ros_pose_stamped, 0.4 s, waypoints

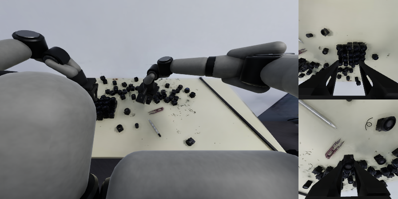R 485 65 70, -1 1 -100, 38 93 0, 26. L 397 332 170, 0 0 -100, 0 100 0, 54. Base. Camera 64 62 510, 69 0 -72, 0 -100 0
right_pose: {position: {x: 0.4847, y: 0.0651, z: 0.0704}, orientation: {x: -0.192, y: -0.981, z: -0.003, w: 0.005}}
right_gripper: {position: 0.0261}
left_pose: {position: {x: 0.3971, y: 0.3322, z: 0.1699}, orientation: {x: 0.001, y: -1.000, z: 0.002, w: 0.002}}
left_gripper: {position: 0.0541}
base: {forward: 0.0000, left: 0.0000, turn_left: 0.000}

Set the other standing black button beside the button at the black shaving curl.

right_pose: {position: {x: 0.4853, y: 0.1076, z: 0.0650}, orientation: {x: -0.187, y: -0.982, z: 0.000, w: 0.004}}
right_gripper: {position: 0.0225}
left_pose: {position: {x: 0.3972, y: 0.3323, z: 0.1699}, orientation: {x: 0.002, y: -1.000, z: 0.001, w: 0.001}}
left_gripper: {position: 0.0547}
